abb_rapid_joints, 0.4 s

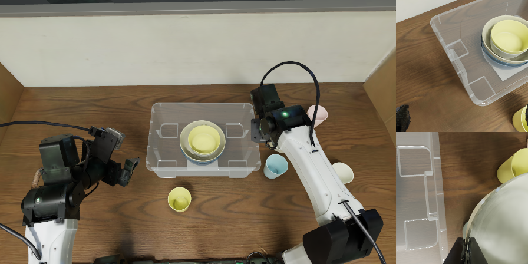R joints 14 95 93 -67 19 13, 381 -216 228, 39 -23 -89, -12 -97 20, 3. L joints 7 60 67 -53 28 26, 289 214 287, 67 -37 -64, -48 -88 0, 92. Camera 21 20 883, 49 -2 -87, -3 -100 1
T_ROB_R: MoveAbsJ [14.1,95.4,93.3,-66.9,18.6,13.4], vmax, fine, tool0;
T_ROB_R: g_MoveTo 3.5;
T_ROB_L: MoveAbsJ [7.4,60.0,66.8,-52.7,28.3,26.0], vmax, fine, tool0;
T_ROB_L: g_MoveTo 92.3;

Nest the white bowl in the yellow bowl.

T_ROB_R: MoveAbsJ [20.8,102.6,100.0,-68.1,16.9,10.5], vmax, fine, tool0;
T_ROB_R: g_MoveTo 0.0;
T_ROB_L: g_MoveTo 93.2;
